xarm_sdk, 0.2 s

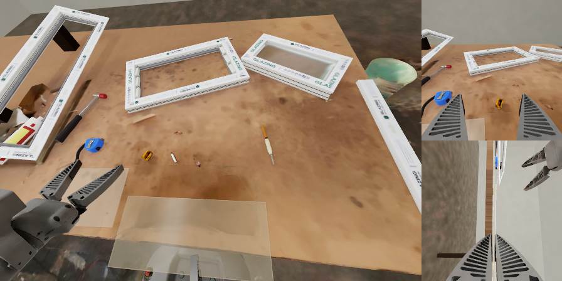R 312 -58 1, 96 26 -1, 1 0 100, 5. L 507 210 160, 89 -2 -46, -2 -100 1, 119. Base. Camera 411 -143 531, 46 14 -88, 12 -99 -10
right.set_servo_cartesian([311.7, -58.3, 1.5, 90.5, 0.0, 105.4])
right.set_gripper_position(37)
left.set_servo_cartesian([506.8, 210.3, 160.1, 178.6, -62.5, 0.3])
left.set_gripper_position(843)
base.move(0.0, 0.0, 0.0)

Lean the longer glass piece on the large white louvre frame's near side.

right.set_servo_cartesian([311.9, -57.3, 11.4, 90.9, -0.2, 105.4])
right.set_gripper_position(0)
left.set_servo_cartesian([506.8, 210.3, 160.0, 178.6, -62.4, 0.1])
